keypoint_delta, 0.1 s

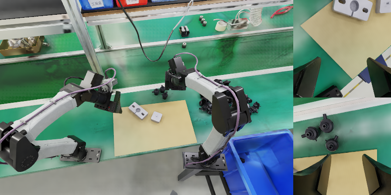R 144 732 549, -3 82 57, 100 4 0, 59. L -174 699 394, 49 82 30, 83 -35 -43, 86. Camera 840, -1 83 55, 100 1 0

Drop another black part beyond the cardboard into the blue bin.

R465508503495488514504493511 L500500500504498498496502502
